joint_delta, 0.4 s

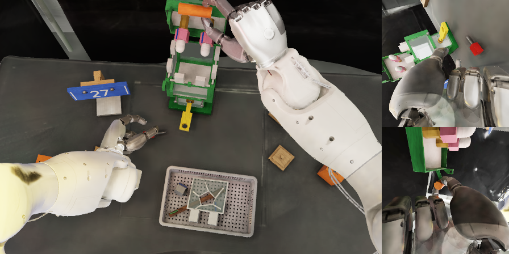R joints 86 -30 -1 65 -95 -43 6, 651 -11 379, 63 72 -30, -49 7 -87, 19, tips -46 -79 197, -44 -106 196, -25 -77 96, -5 -80 91, 13 -87 82. L joints 110 -19 -68 96 47 -42 24, 512 126 79, 41 -68 -61, 50 72 -48, 36, tips -47 73 197, -46 117 197, -25 77 98, -4 79 93, 14 85 83. Camera 237 13 950, 30 0 -95, 1 -100 0

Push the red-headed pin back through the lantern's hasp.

R500500500500500500500481t500500500r500500500 L503625347452290458525502t500501500i500499500m500500500r500500500
